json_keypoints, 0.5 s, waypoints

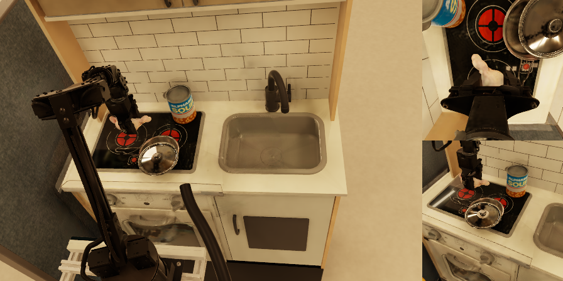R 362 123 56, -1 0 -100, -100 -4 1, 32. Camera -191 -258 715, 60 21 -77, 14 -98 -15
{"arm": {"points": [363.4, 123.6, 175.9, 388.6, 124.0, 55.7, 336.3, 122.2, 56.1]}}

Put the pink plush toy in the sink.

{"arm": {"points": [363.6, 122.2, 179.8, 387.6, 122.3, 59.9, 340.8, 120.9, 59.7]}}
